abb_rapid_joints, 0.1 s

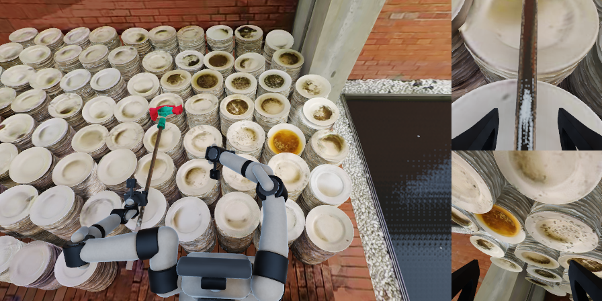R joints -91 4 -90 -67 -28 -10 -80, 534 -21 721, 36 -48 -80, 39 86 -34, 71. L joints -30 88 -65 -103 85 -8 3, 408 417 566, 73 -5 -68, 3 -99 10, 47. Camera -89 -35 1766, 54 2 -84, 3 -100 -1
T_ROB_R: MoveAbsJ [-90.6,4.4,-89.9,-66.8,-27.5,-9.8,-79.9], vmax, fine, tool0;
T_ROB_R: g_MoveTo 71.2;
T_ROB_L: MoveAbsJ [-30.1,88.4,-64.6,-103.0,85.4,-7.6,2.7], vmax, fine, tool0;
T_ROB_L: g_MoveTo 46.7;

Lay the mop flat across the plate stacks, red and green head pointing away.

T_ROB_R: g_MoveTo 71.3;
T_ROB_L: MoveAbsJ [-29.5,87.2,-64.0,-101.7,84.7,-7.8,2.0], vmax, fine, tool0;
T_ROB_L: g_MoveTo 46.4;
